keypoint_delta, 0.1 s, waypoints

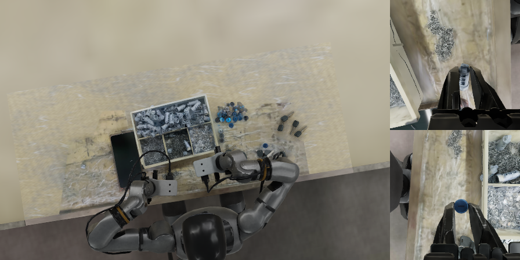R 43 1430 -57, -42 90 -13, -24 3 97, 16. L -118 1487 -124, 26 97 0, 0 1 -100, 13. Camera 1517, 0 100 4, 100 0 0

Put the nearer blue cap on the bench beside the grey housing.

R498497500495500518502499487 L501500500498500513498500487
